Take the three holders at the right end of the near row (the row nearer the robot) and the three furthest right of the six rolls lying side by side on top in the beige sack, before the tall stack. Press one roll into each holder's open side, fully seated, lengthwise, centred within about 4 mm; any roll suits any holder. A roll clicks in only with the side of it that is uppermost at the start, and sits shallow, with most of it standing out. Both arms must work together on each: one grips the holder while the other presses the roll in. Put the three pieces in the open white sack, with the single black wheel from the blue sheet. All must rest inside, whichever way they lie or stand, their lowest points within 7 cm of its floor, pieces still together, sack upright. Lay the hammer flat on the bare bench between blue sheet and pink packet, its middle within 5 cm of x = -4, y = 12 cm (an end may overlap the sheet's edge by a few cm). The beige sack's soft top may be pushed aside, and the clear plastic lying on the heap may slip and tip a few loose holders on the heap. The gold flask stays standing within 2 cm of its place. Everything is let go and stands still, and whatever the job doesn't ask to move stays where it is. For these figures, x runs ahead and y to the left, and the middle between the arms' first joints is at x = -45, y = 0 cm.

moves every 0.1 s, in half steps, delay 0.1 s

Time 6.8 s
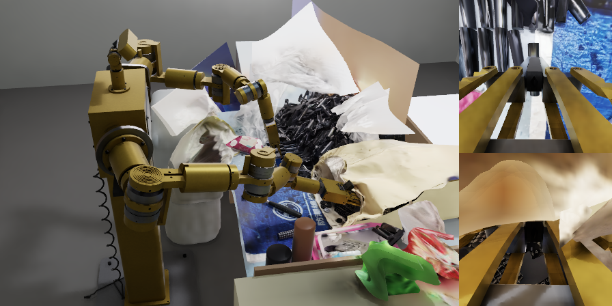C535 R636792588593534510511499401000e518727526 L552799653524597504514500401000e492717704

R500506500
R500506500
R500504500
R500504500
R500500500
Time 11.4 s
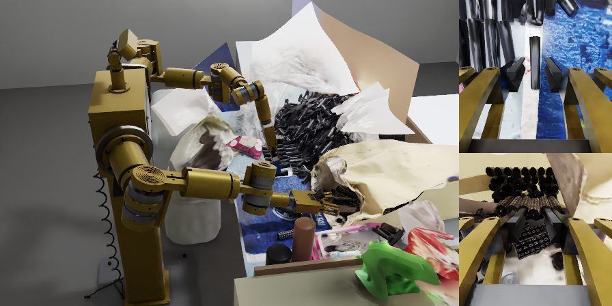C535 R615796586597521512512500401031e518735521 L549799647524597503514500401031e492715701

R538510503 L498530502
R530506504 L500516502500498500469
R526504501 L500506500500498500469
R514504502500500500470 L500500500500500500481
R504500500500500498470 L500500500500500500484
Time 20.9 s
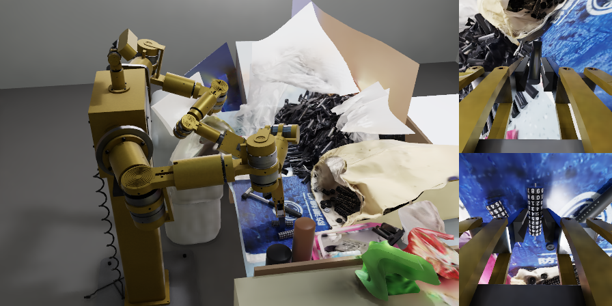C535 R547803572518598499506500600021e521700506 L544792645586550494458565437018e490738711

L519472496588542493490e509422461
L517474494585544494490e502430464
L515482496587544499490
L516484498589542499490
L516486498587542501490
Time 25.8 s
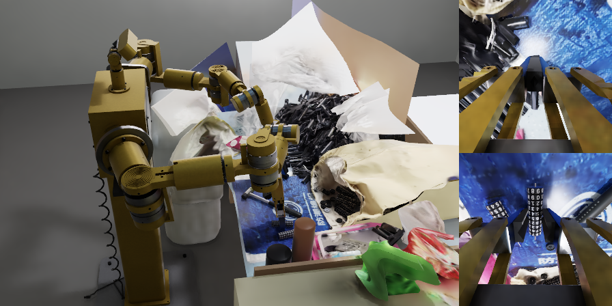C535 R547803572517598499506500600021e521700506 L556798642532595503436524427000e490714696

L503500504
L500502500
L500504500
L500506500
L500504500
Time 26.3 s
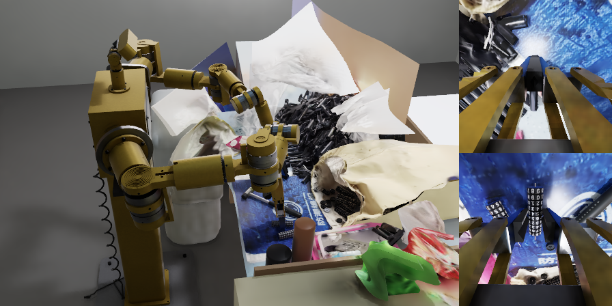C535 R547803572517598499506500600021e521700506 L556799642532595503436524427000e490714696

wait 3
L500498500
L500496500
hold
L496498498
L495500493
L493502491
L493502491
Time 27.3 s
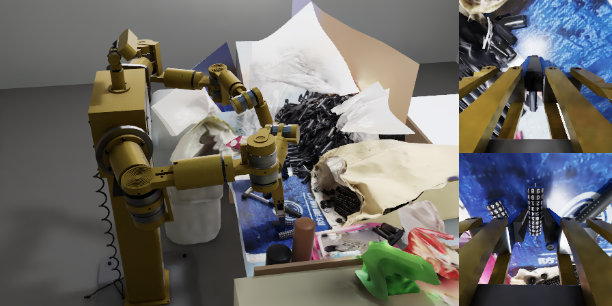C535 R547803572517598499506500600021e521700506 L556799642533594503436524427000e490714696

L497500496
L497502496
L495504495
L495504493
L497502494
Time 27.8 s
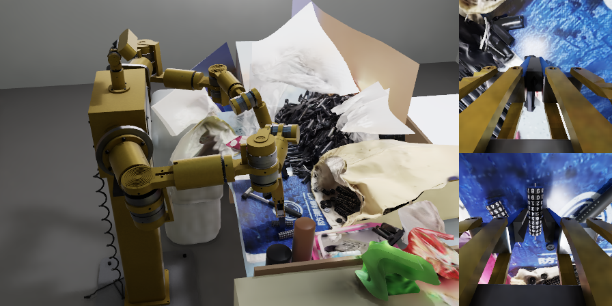C535 R547803572517598499506500600021e521700506 L555800640533594503436525427000e490714695

L495502495
L495502495e500488500
L497502496e500486498
L498498500
L496500498
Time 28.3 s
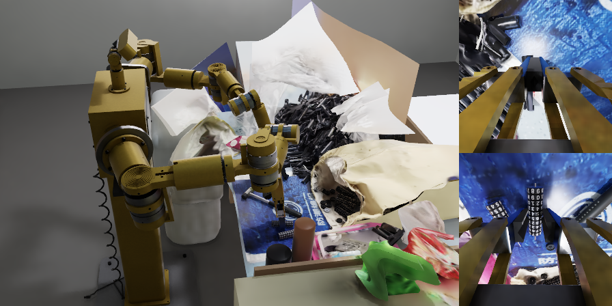C535 R547803572517598499506500600021e521700506 L554800639533594503436525427000e489712694

L497500496
L497500496
L496500498
L496500498
L497502496
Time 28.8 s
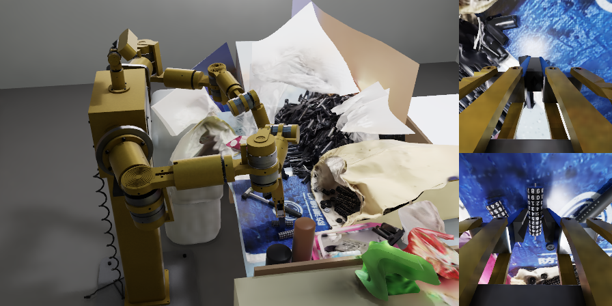C535 R547803572517598499506500600021e521700506 L554800638533594503436525427000e489712694

L497504496
L497504496
L498504498
hold
L498502498
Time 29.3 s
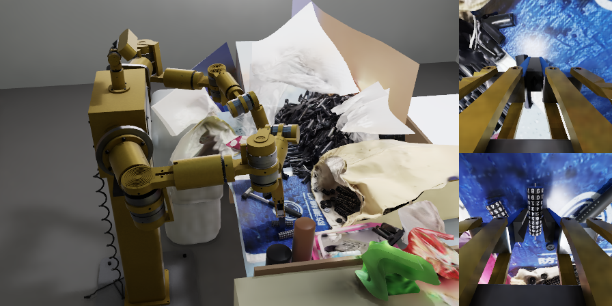C535 R547803572517598499506500600021e521700506 L553801638532595503436524427000e489713693

L500502500
L500504500
L500500500
L500500500
hold
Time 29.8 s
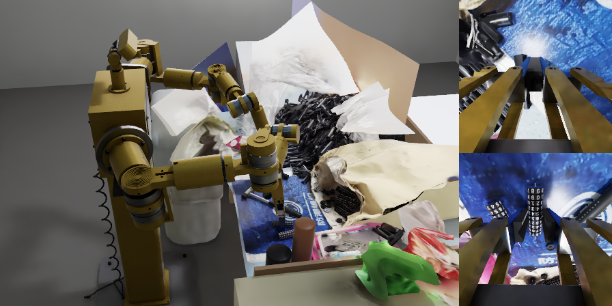C535 R547803572517598499506500600021e521700506 L552802638532595503436524427000e489713695

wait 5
L500488500
L500474500
L485466522484500512522
L470466545469500522522
L482474550471498519528
L491484539480498514514
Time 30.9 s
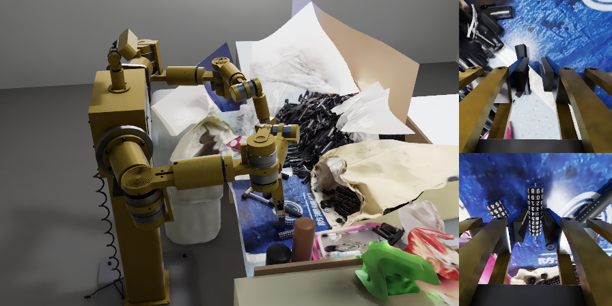C535 R547803572517598499506500600021e521700506 L548796642523597490434508425021e493711707

L498492520491498507508
L501498506
hold
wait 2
L495500505506498499495
L488500513512496498495
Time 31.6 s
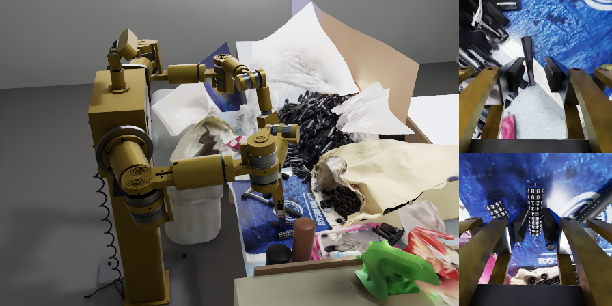C535 R547803572517598499506500600021e521700506 L547794646519597485435501424031e494711716

L477502521527490497480
L470502531537486496483
L473504519531490496481
L481508510523494497491
L489516505512498499500
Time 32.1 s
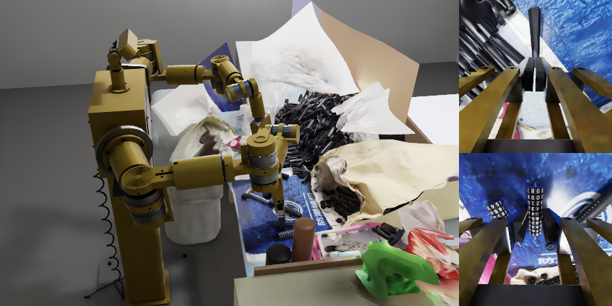C535 R547803572517598499506500600021e521700506 L541796652521597511443521421001e492708703

L496520498
L500512500
hold
hold
hold
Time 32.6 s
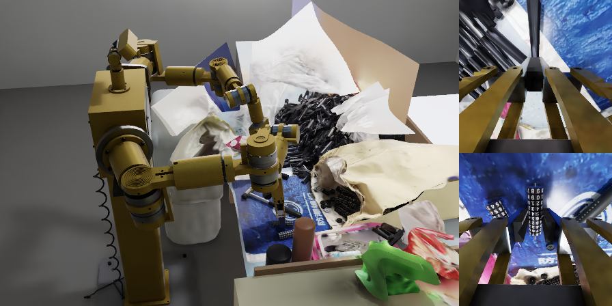C535 R547803572517598499506500600021e521700506 L540798653521597514443524421000e491709699

L500502500
L500504500
L500506500
L500506500
L498504500
L500504500
L500506500
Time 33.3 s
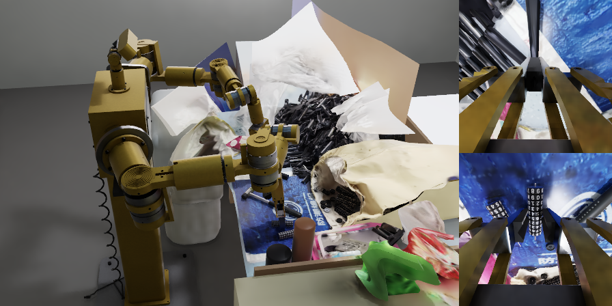C535 R547803572517598499506500600021e521700506 L540799653521597514443524421000e491710699

L500504500
L500504500
L500506500
L500506500
L500504500
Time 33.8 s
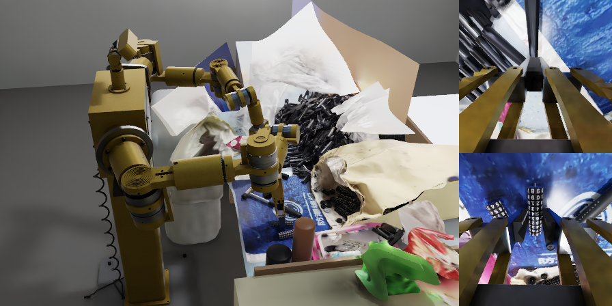C535 R547803572517598499506500600021e521700506 L540800653521597514443524421000e491710699

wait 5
L498500498
L497500494
L495500491
L493502491
L493502491
L495502493
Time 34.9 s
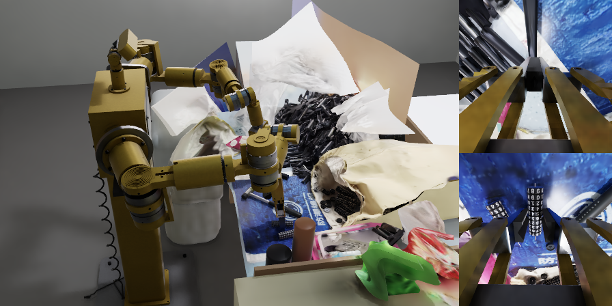C535 R547803572517598499506500600021e521700506 L540801652521597515444525421000e491710698

L497500496
L497500496
L497502494
L497502496
L495502495
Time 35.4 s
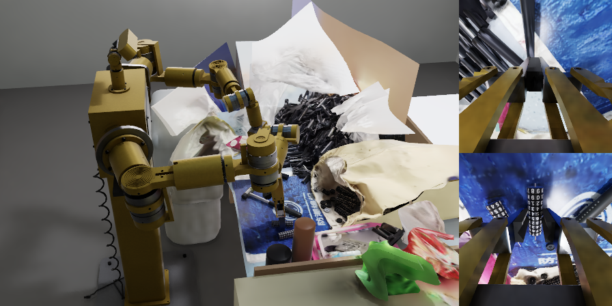C535 R547803572517598499506500600021e521700506 L539801651522597515444525421000e490711697

L495502493
L497502496
L497500496
L497500496
L495502495
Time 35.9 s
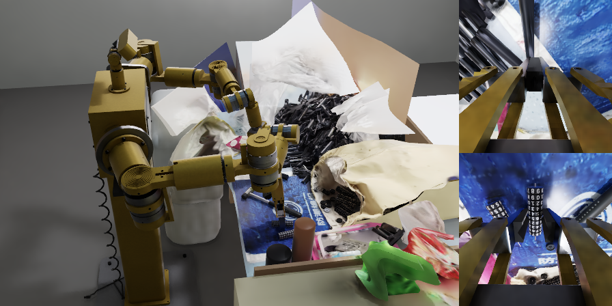C535 R547803572517598499506500600021e521700506 L539801650522597515444525421000e490710697

L495502495e498488498
L497502496e499488496
L498500498
L497500496
L497500496
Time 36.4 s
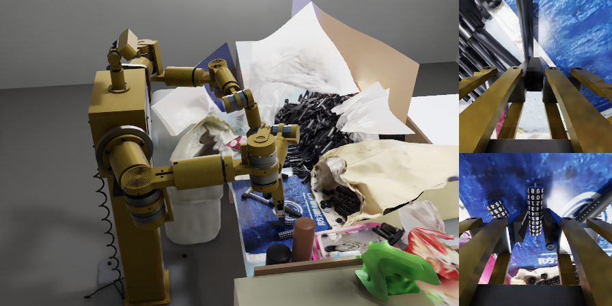C535 R547803572517598499506500600021e521700506 L538801649522597515444524421000e490709696

L497502496
hold
hold
L500502500
L500504500
L500500500
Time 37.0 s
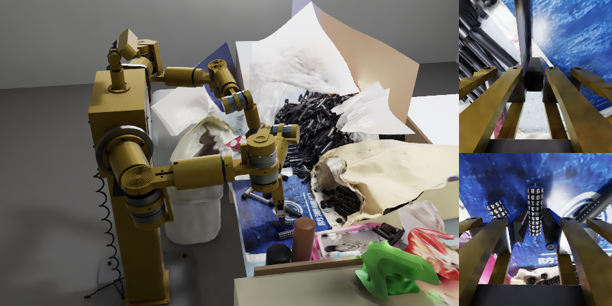C535 R547803572518598499506500600021e521700506 L537802648521597515443524421000e490709695

L500500500
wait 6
L500484500
L500468500
L527466491478506501522
L553468480453512502522
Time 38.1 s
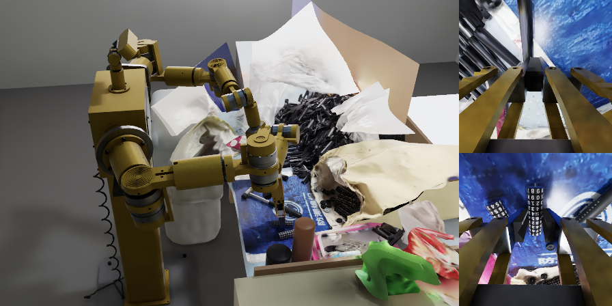C535 R547803572517598499506500600021e521700506 L537799647521597511442522422001e490708697

L551476496459506503529
L538488505473502503514
L518496502486502502507
L505502505
hold
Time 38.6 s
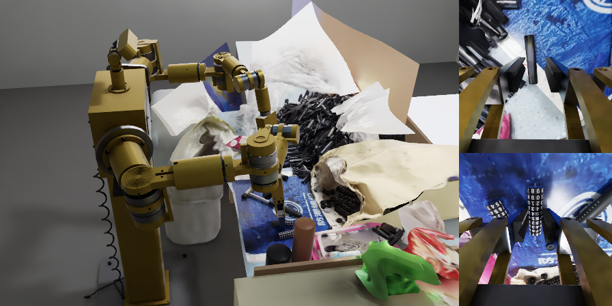C535 R547803572517598499506500600021e521700506 L547794645519597485438500422031e495710716

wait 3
L504510502502494500500
L509522505502488500500
L510532503500488500500
L508538503500490500500
L504534502
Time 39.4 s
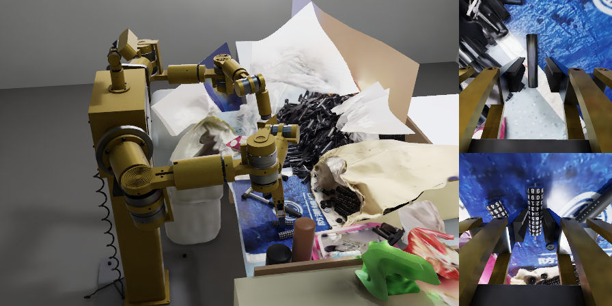C535 R547803572517598499506500600021e521700506 L548799645520597486443500418031e494712716

L500528502
L500516500500500500469
L500506500500500500469
L500502500500500500481
L500500500500500500482
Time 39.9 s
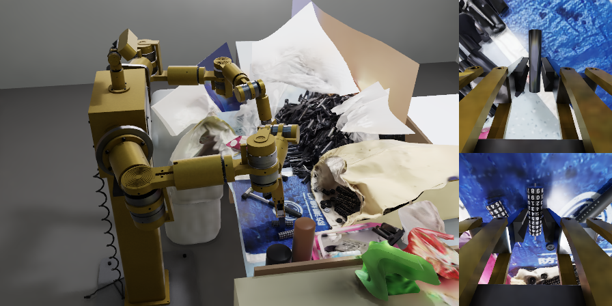C535 R547803572517598499506500600021e521699506 L548803645520597487444500417019e494714715

L500500500500500500482
L500500500500500500482
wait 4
R500486500 L496486500
R500472500 L492472499
R500438504502500500490 L485440492496498501490
R499408508506500501490 L477414489492496503490
R493392525522502503490 L472404482475490509490
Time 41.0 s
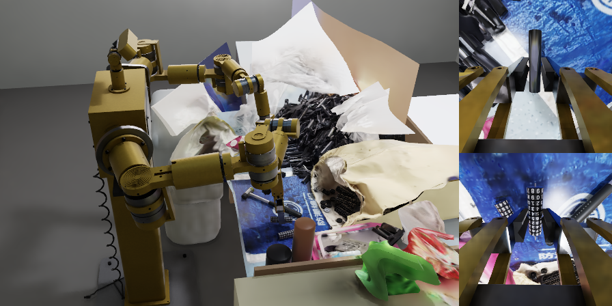C535 R546795572516599499505500600021e520697504 L545796644519597485445498416019e494711718

R485386536537506507490 L465404477458482515490
R483380542547508508490 L462408481449478520490
R480376548553508509490 L458408481445476523490
R478376546553508511490 L460410483445476523490
R476376545553508511490 L462410485445476523490
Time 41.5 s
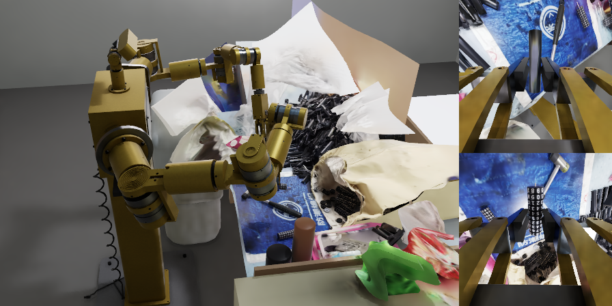C535 R540765584509593536511463592021e517691486 L534771637509586449464455418018e493712740

R476378545553508511490e484536421 L467412488444476525490
R476382543553508511490e484542432 L469416488445476523490
R476382545555508513490 L477416489445474523490
R478384544553508513490 L479420491445478523490
R477390541549506510490 L487422494446478526490
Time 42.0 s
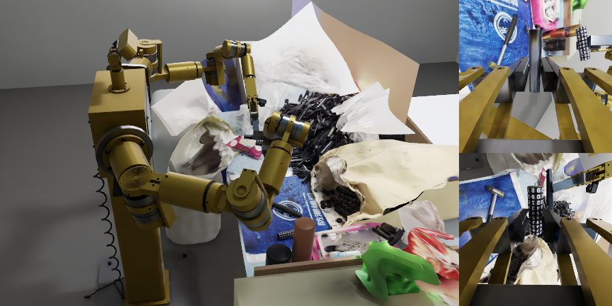C535 R532731599505564577522424561021e512699467 L525746631509550414494414450018e484728763

R475390541549506510490 L491422495446476526490
R479420540537506509490 L495424495445476523490
R485452538525504507490 L494428497446478526490e444576525
R486478547516500504490 L494430497448478526490e450572512
R490502549506500503490 L493432491449480520490
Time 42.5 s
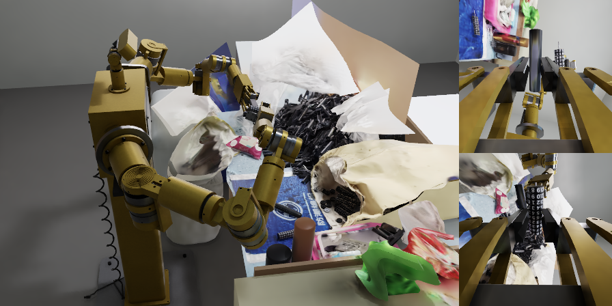C535 R527708610505533594530410530021e510705461 L525721629524503403523403503018e470747773

R491508543 L493454493464486512490
R490508535 L489480491478492511490e468600436
R494504519e510508519 L495486493487496506490
R497502506e505510509 L495496495
hold
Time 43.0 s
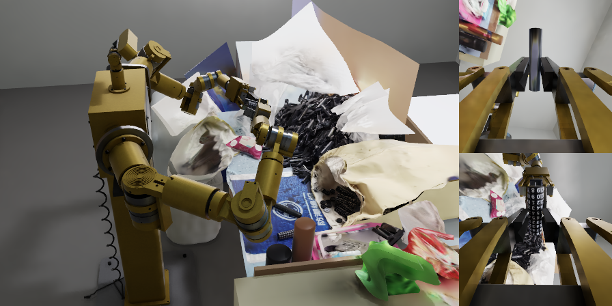C535 R526710618505532595531409528021e513706467 L524712628535483408531409528018e462766764

hold
R501504508
R504506515
R503504510
R501502504
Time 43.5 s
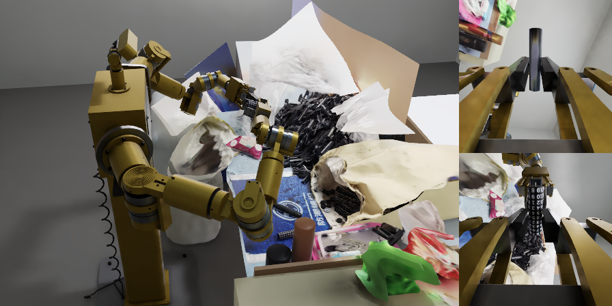C535 R526710620505531595531409528021e514707468 L524712628535483408531409528018e462767764

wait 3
R500500502
R500500504
R499500506
R499502506
R498502504
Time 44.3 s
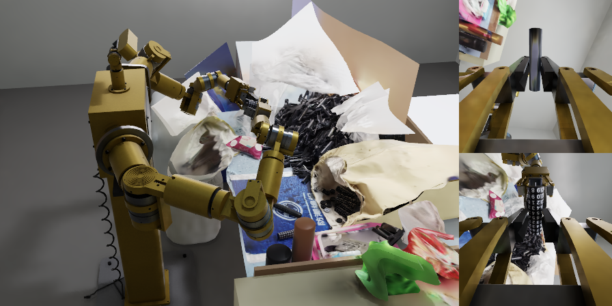C535 R526710621505531595531409528021e515707469 L524712628535483408531409528018e462767764

R498502504
R499502506
R499502506
R500500504
R500500504
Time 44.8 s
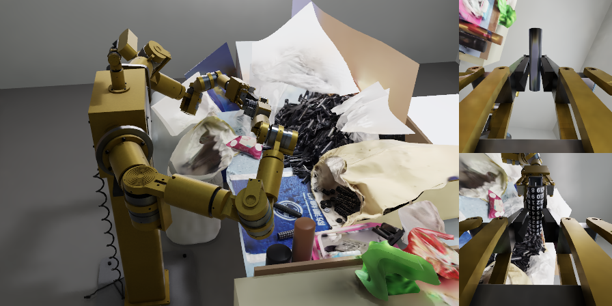C535 R526711622505531595531409528021e515707470 L524712628535483408531409528018e462767764

R499502506
R497502506
R498502504
R500502504
R499500506
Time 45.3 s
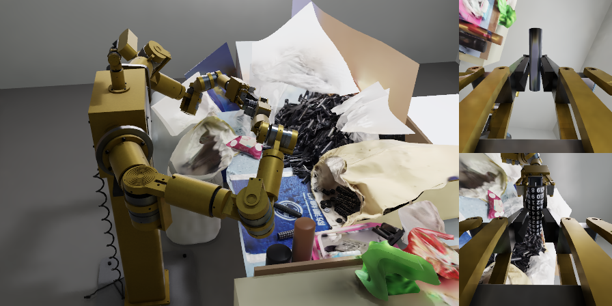C535 R526711623505531595531409528021e515707471 L524712628535483408531409528018e462767764

R498500504
R498502504
R500500500
R500500500
hold
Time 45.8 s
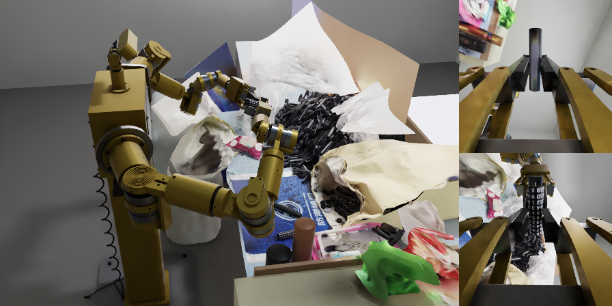C535 R527711624506531595531409528021e516707471 L525712628535483408530409528018e462767764

hold
R500500500500500500515
R500500500500500500515
R500500500500500500513
R498500500500500500505
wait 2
